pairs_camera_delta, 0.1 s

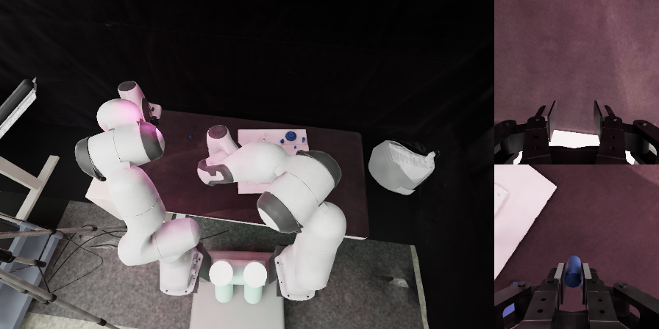R -116 36 1203, -4 46 88, -80 52 -30, 14. L -477 -156 1303, -2 46 89, 2 89 -46, 36. Camera 1209, 2 -47 -88

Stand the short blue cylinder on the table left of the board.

R: position x=-35 y=+8 z=+6 rotation rx=-0.2 ry=-0.4 rz=-3.0 grip=-14 | L: position x=+0 y=+0 z=+0 grip=+1
